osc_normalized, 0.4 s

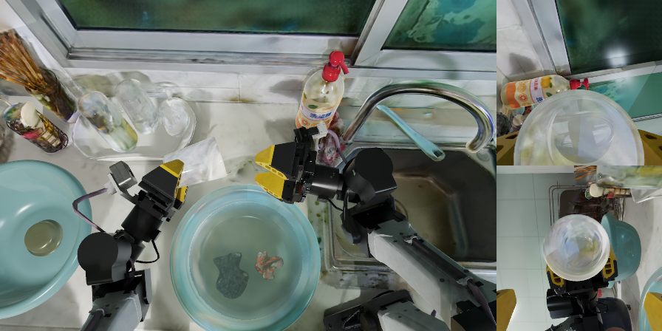R 325 -82 227, 50 87 -2, -2 -1 -100, 93. L 367 60 229, 63 -77 10, -16 -1 99, 66. Camera 140 3 768, 34 -11 -93, -31 -95 0

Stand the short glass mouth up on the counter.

[0.083, 0.189, 0.012, 0.001, 0.006, 0.011, -1.00, 0.000, 0.000, 0.000, 0.000, 0.000, 0.000, -0.28]
